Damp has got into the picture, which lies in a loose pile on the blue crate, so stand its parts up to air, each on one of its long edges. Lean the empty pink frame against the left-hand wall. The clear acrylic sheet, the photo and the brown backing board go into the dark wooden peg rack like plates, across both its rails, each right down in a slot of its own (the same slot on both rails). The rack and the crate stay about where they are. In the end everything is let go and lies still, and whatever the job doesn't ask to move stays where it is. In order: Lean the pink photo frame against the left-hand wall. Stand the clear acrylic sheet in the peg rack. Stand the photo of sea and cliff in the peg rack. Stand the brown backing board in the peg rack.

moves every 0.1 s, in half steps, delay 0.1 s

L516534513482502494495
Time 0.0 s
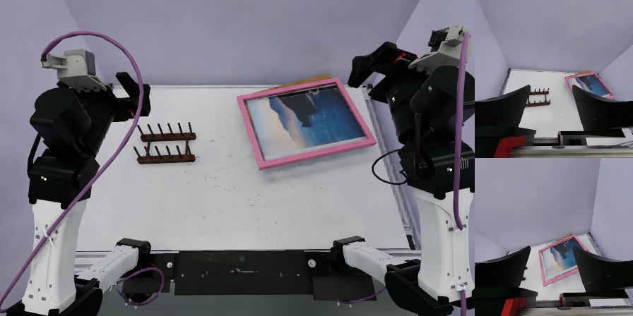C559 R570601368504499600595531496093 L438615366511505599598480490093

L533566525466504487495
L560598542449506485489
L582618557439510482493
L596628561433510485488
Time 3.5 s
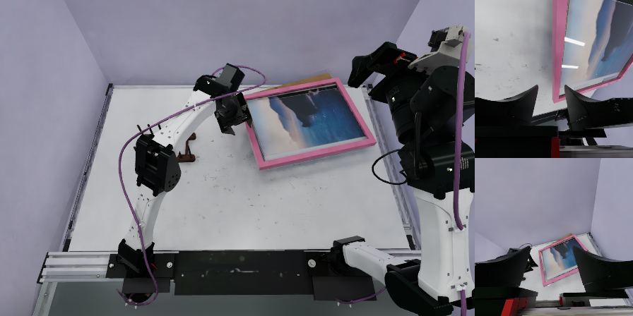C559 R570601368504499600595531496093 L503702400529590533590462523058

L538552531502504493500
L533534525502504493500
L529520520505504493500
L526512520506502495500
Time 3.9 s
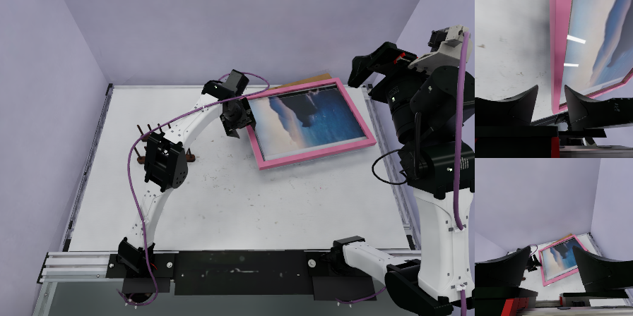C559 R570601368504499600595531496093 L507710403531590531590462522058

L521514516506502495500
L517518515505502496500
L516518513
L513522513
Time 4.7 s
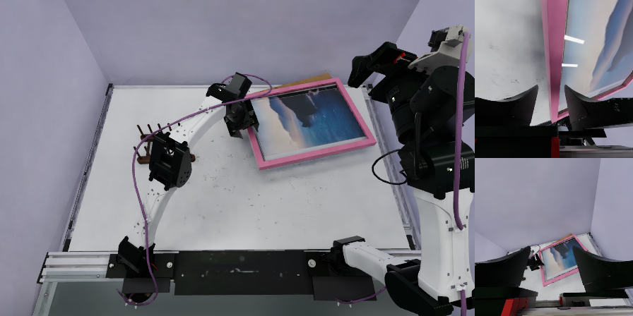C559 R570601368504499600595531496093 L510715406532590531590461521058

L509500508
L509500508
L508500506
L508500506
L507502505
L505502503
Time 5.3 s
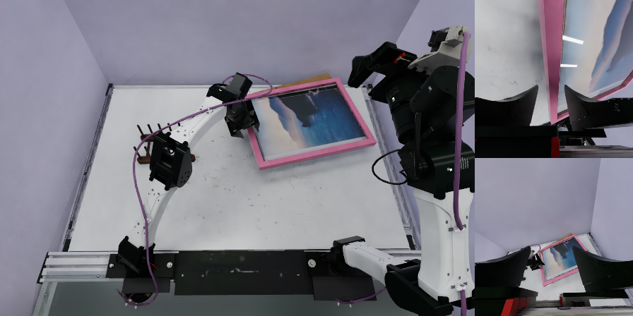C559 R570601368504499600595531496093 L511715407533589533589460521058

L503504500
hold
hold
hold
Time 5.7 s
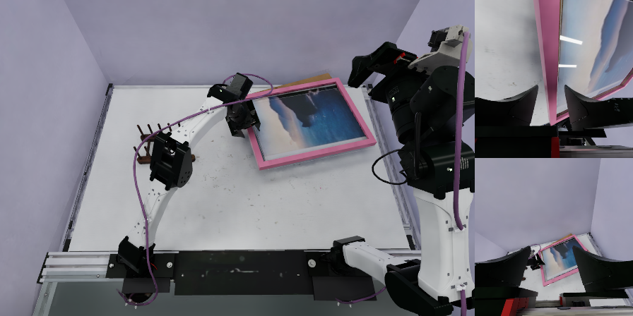C559 R570601368504499600595531496093 L511715407533588533589459520058

L497502497
L497502497
L497502497
L497502497
L497502497
L497502497
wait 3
L499500498500500500460
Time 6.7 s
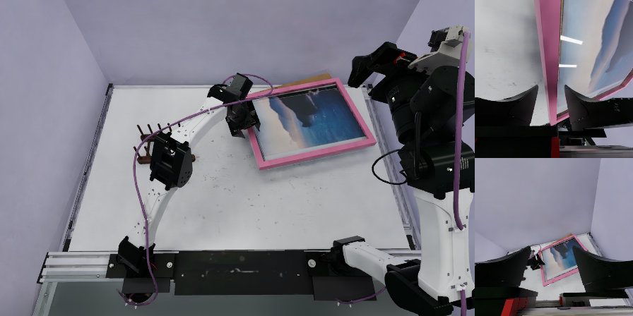C559 R570601368504499600595531496093 L511715407533588533589459520058

L499498498500500500460
L500498500500500500460
L498496501500500500474
L498496501500500500475
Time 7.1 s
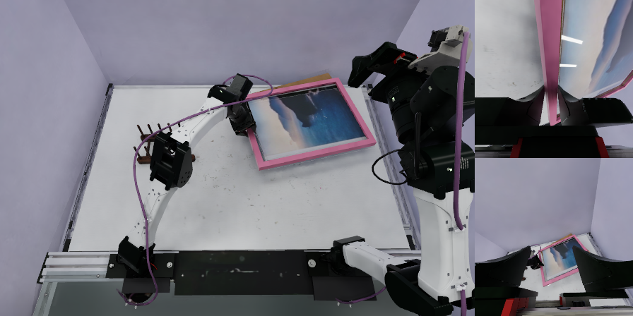C559 R570601368504499600595531496093 L511716407533589532589459521027

L498496501500500500475
L456500481495500522490
L414506461489500543490
L379498446485500561490
L353490440484500572490
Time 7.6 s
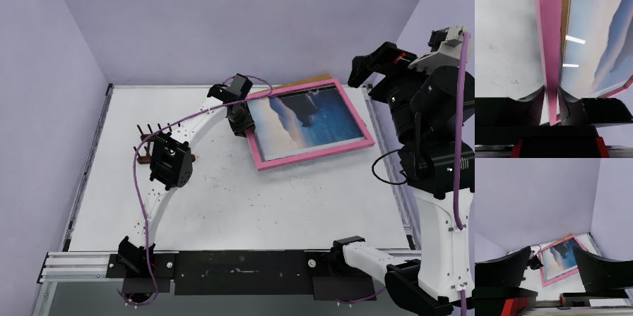C559 R570601368504499600595531496093 L508716405527592530592466522026

L343482432484502575490
L347474426481502572477
L374436422489502556478
L401402420496502542480
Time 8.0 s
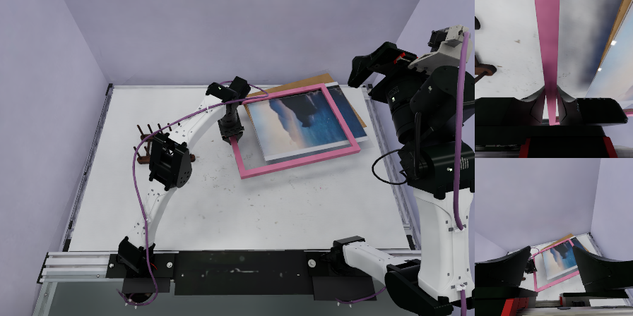C559 R570601368504499600595531496093 L491717395497598520597498523020

L415362437514498527481
L407338452528494521481
L385342473541486518481
L365352496550478516490
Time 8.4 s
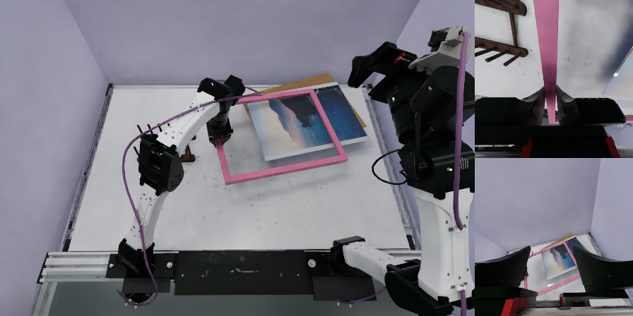C559 R570601368504499600595531496093 L478701386484596523596510524020

L350364512558470514490
L338372532565462514490
L335380539571458514490
L341380539574458515490
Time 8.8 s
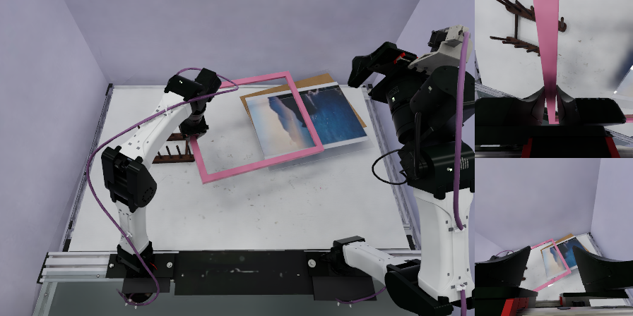C559 R570601368504499600595531496093 L455686383471588538591513540020

L349382536577460515490
L352382533578460516490
L352384530578458519490
L352382528577456522490
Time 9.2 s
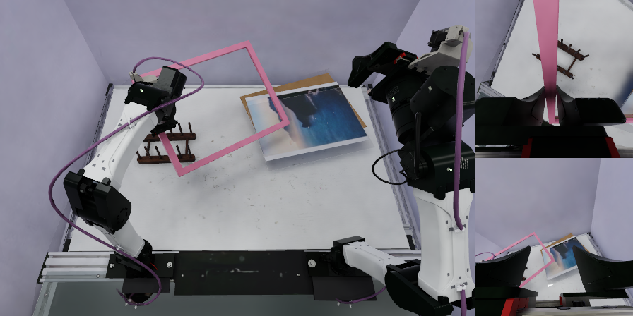C559 R570601368504499600595531496093 L432676382456574551582509557020

L354382524577454525490
L355380518577452528490
L355380509577448531490
L355378502576446533490
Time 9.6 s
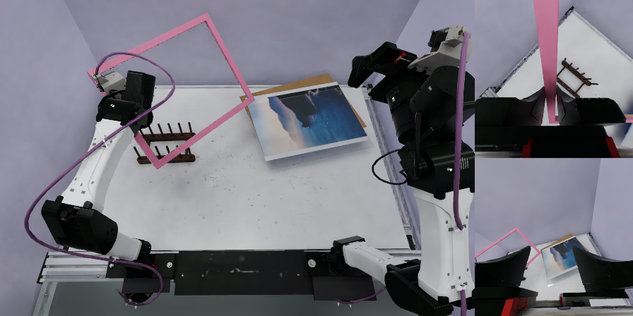C559 R570601368504499600595531496093 L412667381438555556569504573020

L356380491574444537490
L358382481573442539490
L362388470567438541490
L368394461563436542490
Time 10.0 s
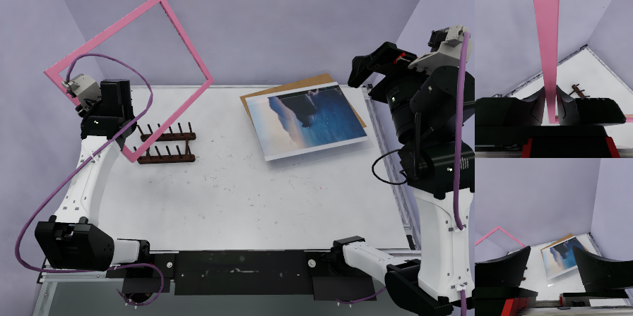C559 R570601368504499600595531496093 L392661377418533548551502586020

L374412450555434543490
L381430440550432542490
L394462434536434538490
L408486431527438533490
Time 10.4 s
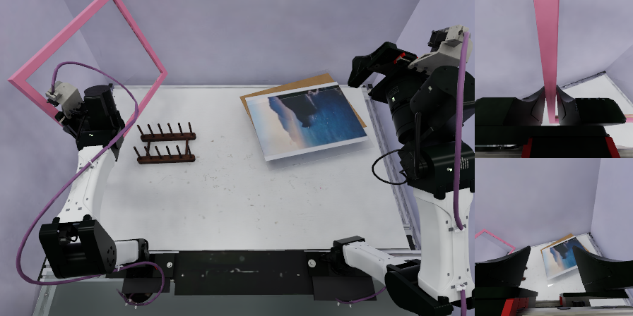C559 R570601368504499600595531496093 L374661370404513526526505596020

L432500445520448525490
L449514459515458519490
L471496477519472513490
L484478487526482510490
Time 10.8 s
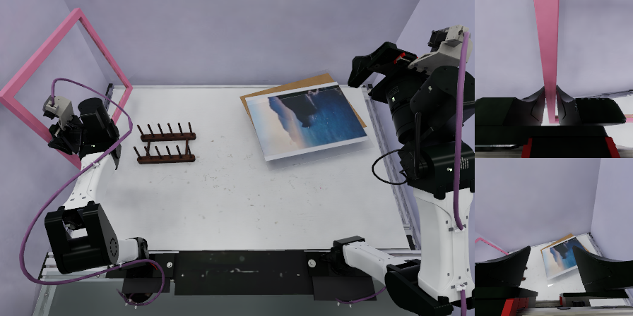C559 R570601368504499600595531496093 L366669363400505507508515599020

L490460490532488508490
L492458494535490508490
L492460494535490508490
L492460494533490506490
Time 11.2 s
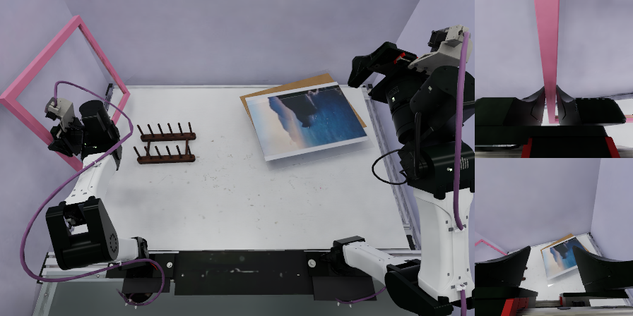C559 R570601368504499600595531496093 L365669363400504506506515599020

L492464494531490506490
L495470494527492504490
L497472500522496505490
L501476504518500503490
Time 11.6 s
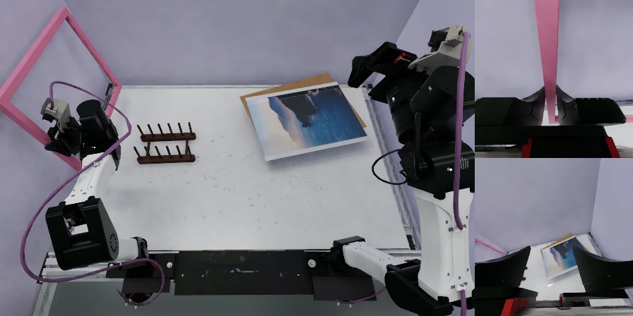C559 R570601368504499600595531496093 L364667361400502501501507600020

L501480504513502503490
L501488504506502501490
L501494504
L501500504
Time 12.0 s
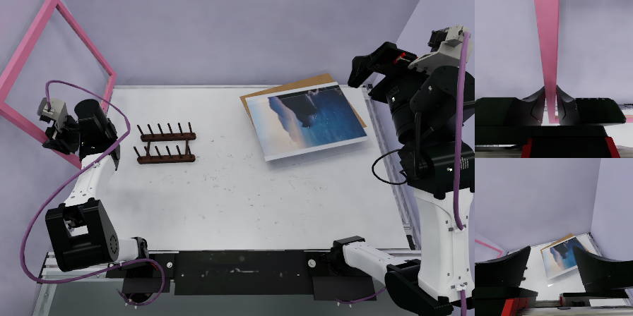C559 R570601368504499600595531496093 L364663362400501501501499600020

L501506502
L501508502494502499490
L501508502494502499490
L501508502494502499490
L501508502
L501508502
L501508502
L500508500
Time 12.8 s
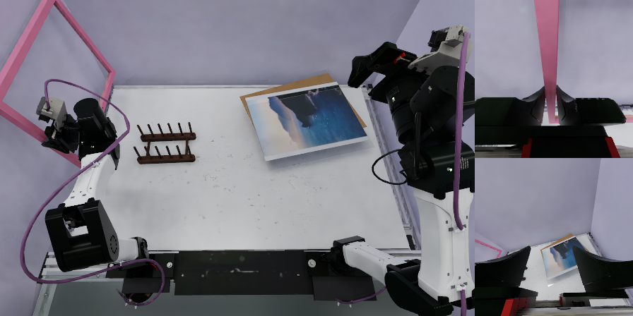C559 R570601368504499600595531496093 L364663362400500501501499600020

L500506500
L500506500
L500506500
L500506500
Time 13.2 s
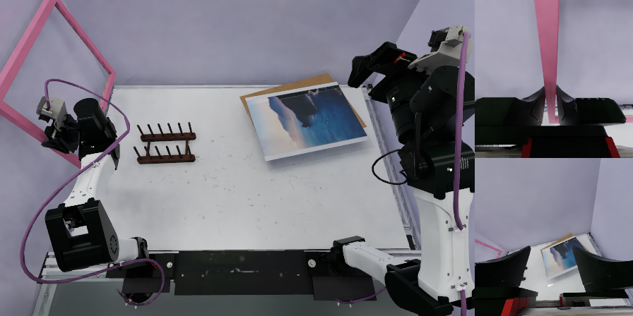C559 R570601368504499600595531496093 L364663362400500501501500600020

L500506500
L500504500
hold
hold
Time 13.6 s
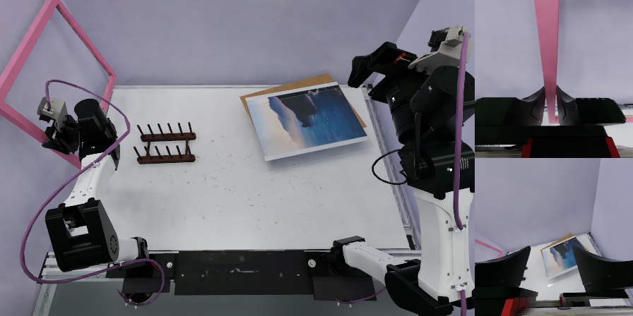C559 R570601368504499600595531496093 L364664361400501501501501600020

hold
L494530502500500497490
L488558502502500496490
L481584502502500493490
L477598503505500493490
L475588507508500494490
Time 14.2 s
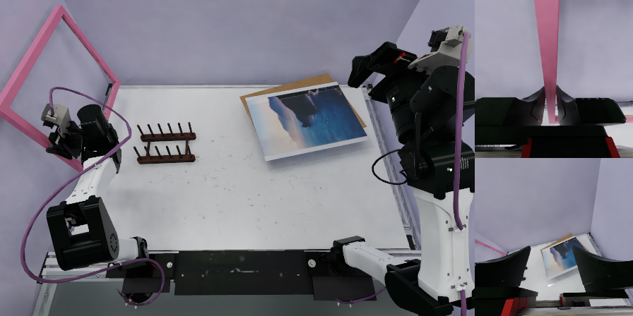C559 R570601368504499600595531496093 L363674361400504501502505600020

L478578508515500496490
L480562511519500498490
L480550511522498498490
L482540510520498499490
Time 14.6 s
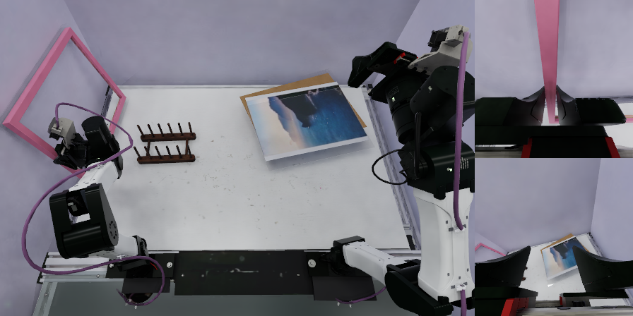C559 R570601368504499600595531496093 L360687361400508502503507600020

L486526509518498500490
L488522507517498502490
L489518506515498503490
L489518506514496501490
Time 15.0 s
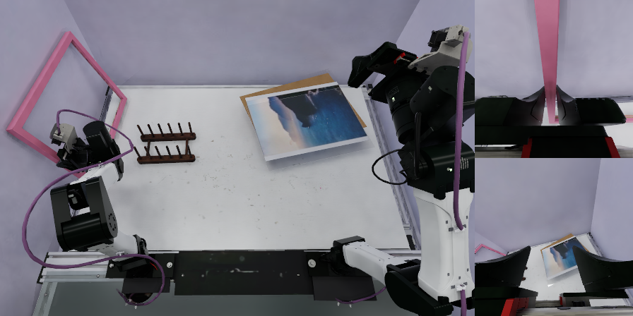C559 R570601368504499600595531496093 L359692361400508503503504600020

L490516503514496501490
L490514503511496501490
L488516502511496501490
L487520500511496501490
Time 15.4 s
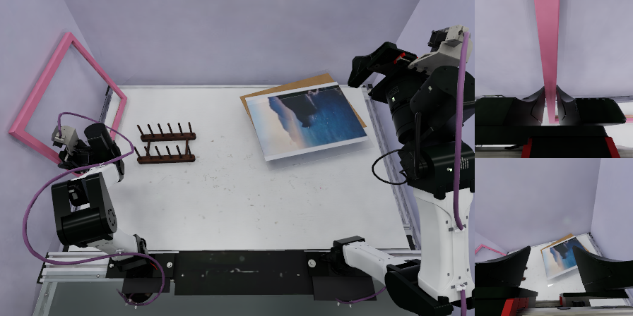C559 R570601368504499600595531496093 L359694362400508503503503600020

L489516499508496501490
L490510498508496501490
L492506499508496501490
L493504498508496501490
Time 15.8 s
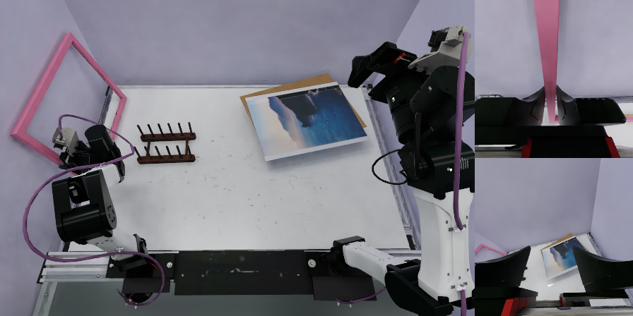C559 R570601368504499600595531496093 L358696362400508503504502600020

L493504498508496501490
L492504496506496501490
L493504498506496501490
L493502498506496501490
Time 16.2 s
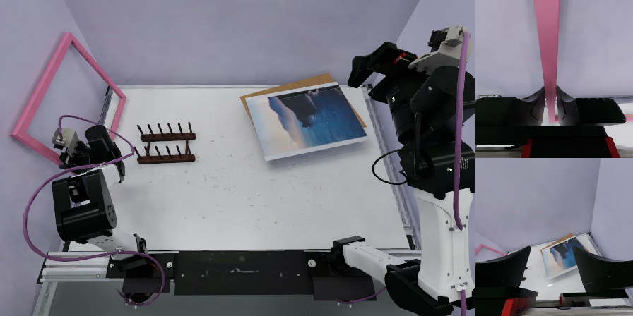C559 R570601368504499600595531496093 L358696362400508503503501600020

L496500498
L497498497
L499496498
hold
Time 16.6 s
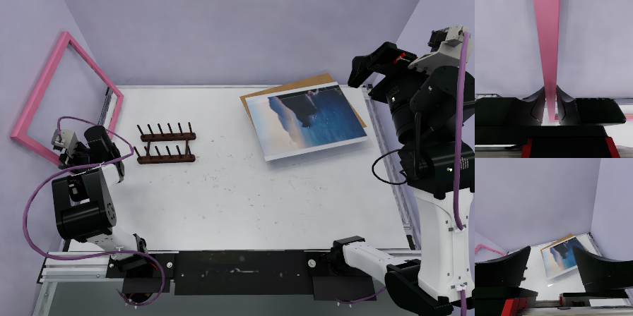C559 R570601368504499600595531496093 L357697362400508502502499600020

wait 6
L500498497500500500533
L500498500500500500533
L502498499498500501530
L505506496487502497500
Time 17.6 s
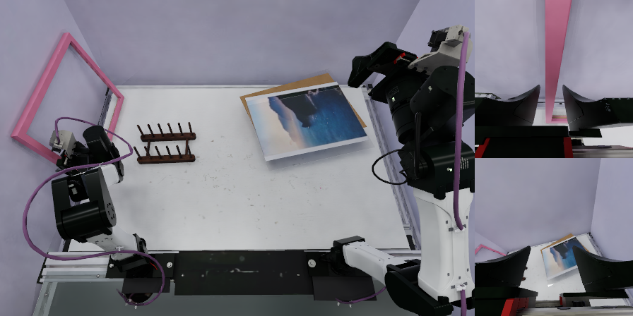C559 R570601368504499600595531496093 L357695362400506501501491600052

L506510498483502498500
L506512498482504497500
L506510498485502497500
L532510476478496495500
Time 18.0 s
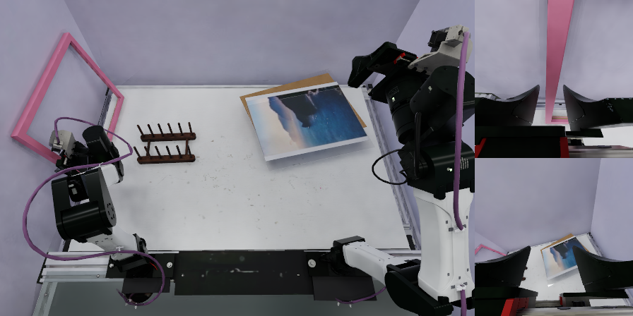C559 R570601368504499600595531496093 L357695362400507501500493600052

L560508459472488492500
L598466484483500498500
L621430512495510504500
L640440533492528509500
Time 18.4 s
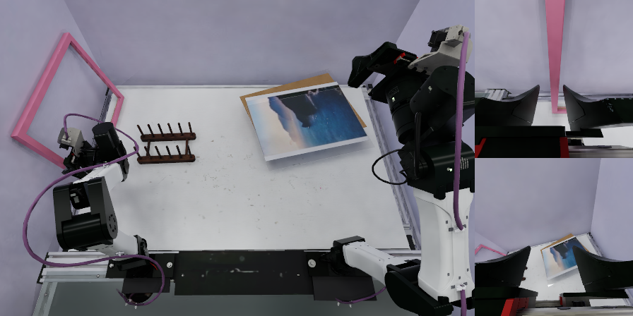C559 R570601368504499600595531496093 L369691362400508504504501600052

L650468538485540510500
L653504533473550511500
L653520530466554512500
L651522524466558515500
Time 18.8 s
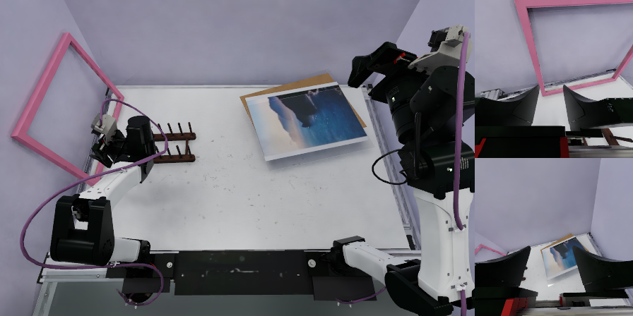C559 R570601368504499600595531496093 L395685370405505531532507595052

L652514525471560516500
L654514521474560519500
L655510523475562517500
L660512522478564518500
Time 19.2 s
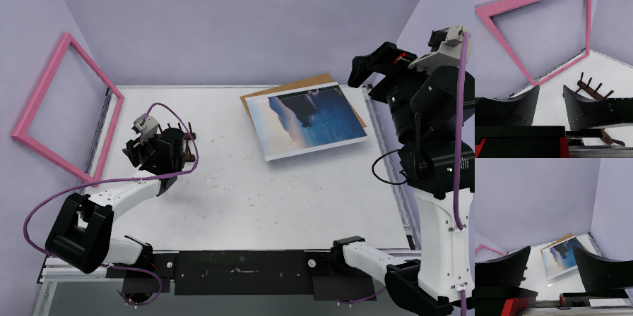C559 R570601368504499600595531496093 L421685375420504560560521577052

L663518522478568521500
L670520522479570522495
L674520518481572524495
L678516512485572525495
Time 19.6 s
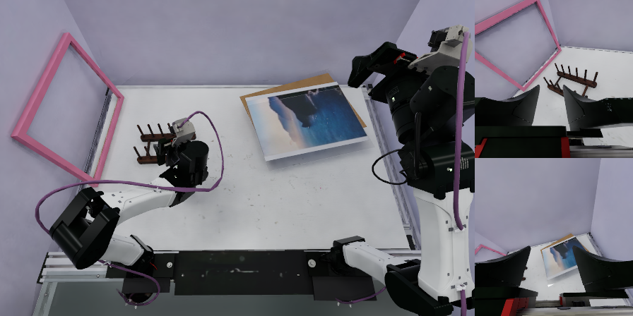C559 R570601368504499600595531496093 L446686376445505583579535550048

L682510511489574524500
L690504508493574523500
L692500504496576524500
L695500496500576526500
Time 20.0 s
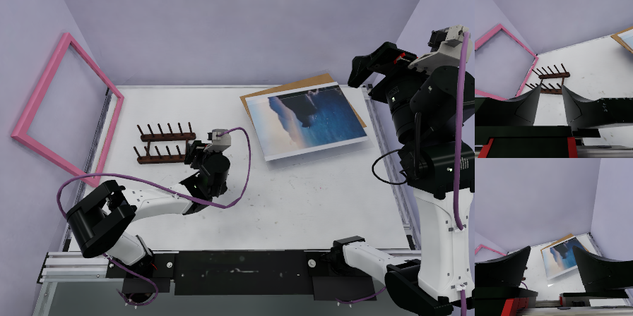C559 R570601368504499600595531496093 L472688376476506597586548518046

L696502490503576526500
L697502482507576525500
L698502478510576525500
L698502470513578523500
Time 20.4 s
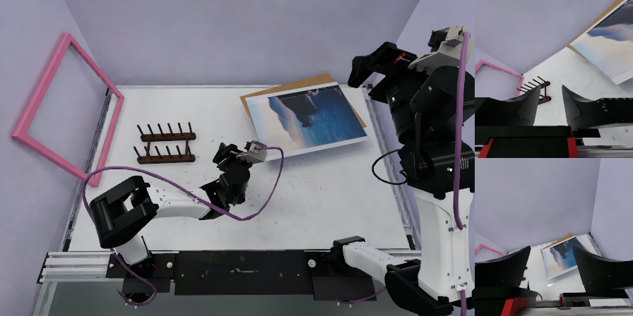C559 R570601368504499600595531496093 L499689374510505599579560489046

L698502465516578523500
L695506460521578522500
L694508456522578521500
L679512457522572518500
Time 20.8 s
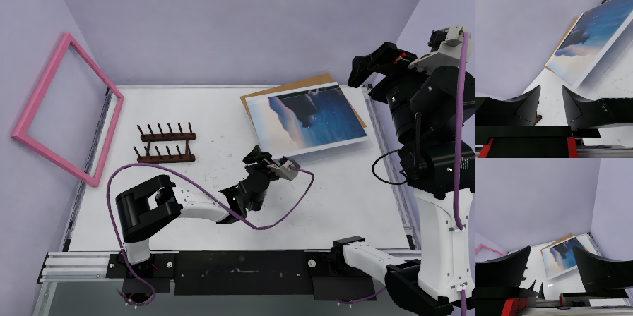C559 R570601368504499600595531496093 L526690370542504591563571468046

L665512458521566514500
L628510468519552508500
L599508473515542503500
L563504479512528498500
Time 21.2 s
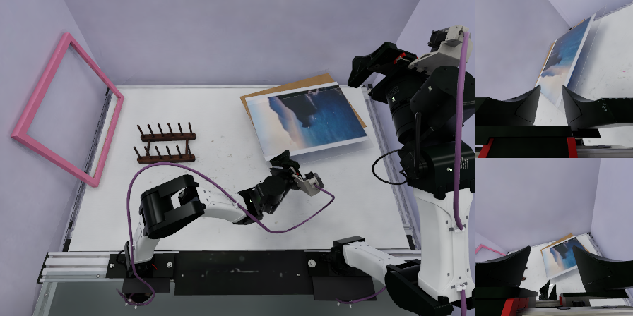C559 R570601368504499600595531496093 L545694366563503578547579460046

L542498481506520495500
L529494484505514493500
L524494485504512492500
L523494487504510492500
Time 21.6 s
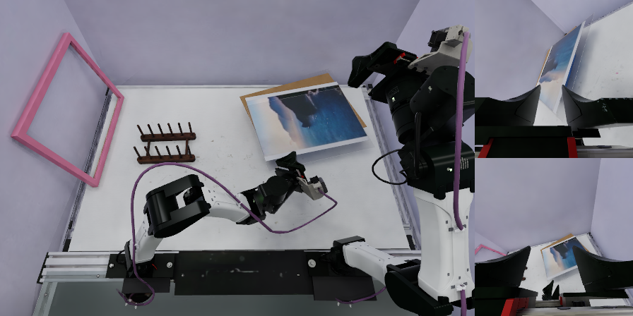C559 R570601368504499600595531496093 L548694366566503575543580459046

L521494488502510490500
L518496490502508493500
L512500493501506494500
L506500498
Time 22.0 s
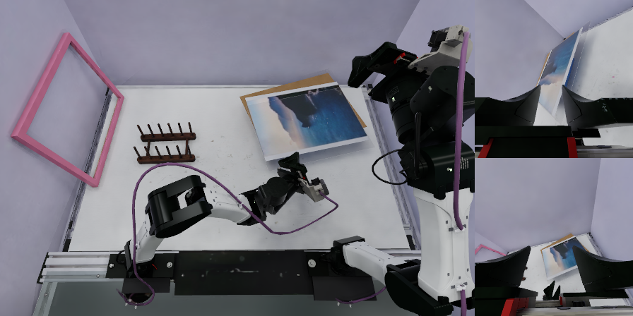C559 R570601368504499600595531496093 L550693364569500572544579458046

hold
hold
hold
hold
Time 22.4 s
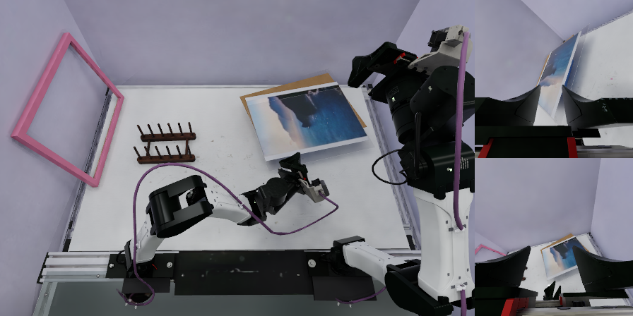C559 R570601368504499600595531496093 L551693364570499572545579458046

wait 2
L508518504508498509500
L519534508518498519500
L530554512528498531500
L534566511536496541500
L534564511541496544500
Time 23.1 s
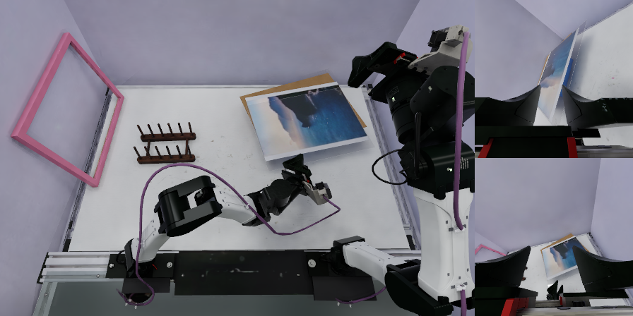C559 R570601368504499600595531496093 L555701366570500571536586465046

L536554512544496541500
L536546512547496542500
L534544513548496540500
L533538527546496540500
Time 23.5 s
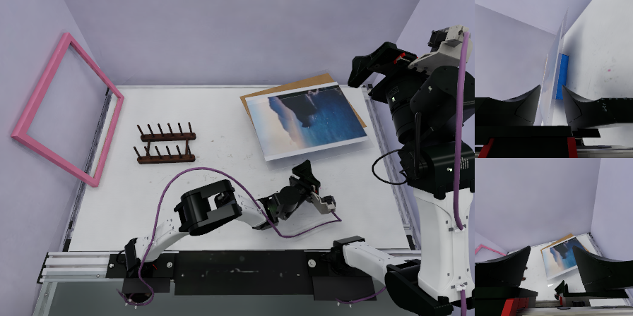C559 R570601368504499600595531496093 L562712367571501571517597482046

L529532536542494536500
L522518536534494529500
L510502541524494519500
L501492546514496514500
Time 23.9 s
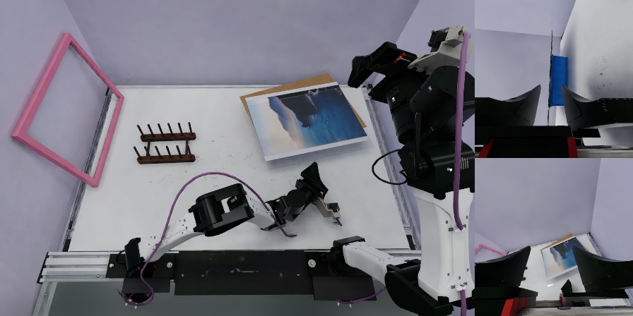C559 R570601368504499600595531496093 L568718370571499571503600498046

L496488549509496508500
L495494545505498509500
L498506535502498509500
L499518527502500512500
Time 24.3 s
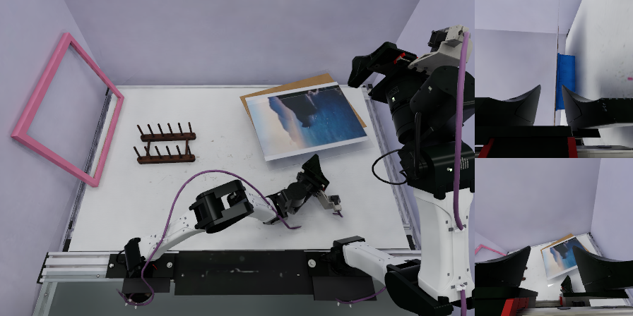C559 R570601368504499600595531496093 L568713376569496572505600501046

L501518523500500510500
L499518524500500510500
L499514527500500510500
L496512524500498510500
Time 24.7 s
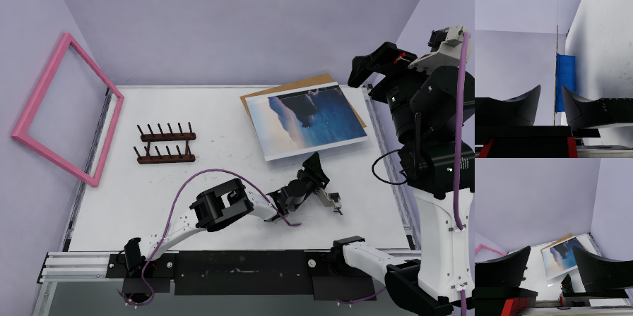C559 R570601368504499600595531496093 L569714378570496572504600501046

L497512518500498510500
L494514512500498510500
L495516509500500510500
L495516509500500510500
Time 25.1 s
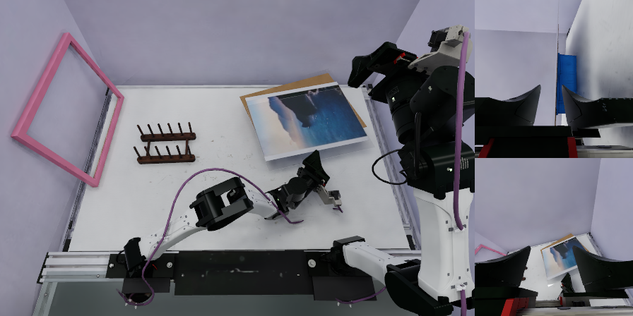C559 R570601368504499600595531496093 L569713379570496572504600501046

L495516509500500510500
L494516508499498508500
L494512508499498506500
L495508504
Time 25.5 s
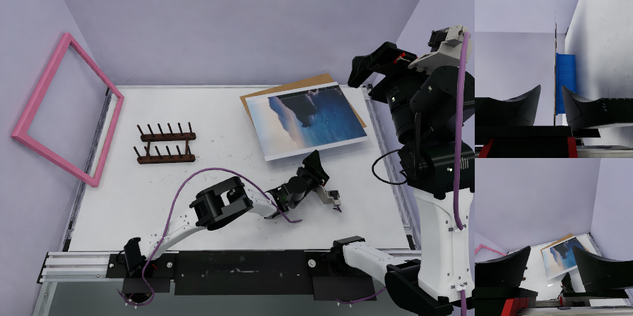C559 R570601368504499600595531496093 L568715380570499572501600501046

L497506500
L499504498
L499504498
hold
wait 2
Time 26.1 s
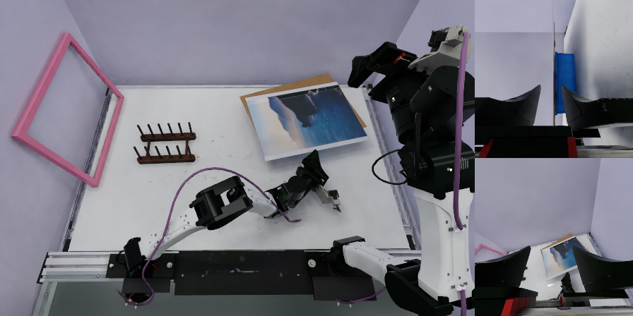C559 R570601368504499600595531496093 L568715381570499572500600501046

hold
hold
L499500498500500500460
L499500498500500500460
L499500498500500500467
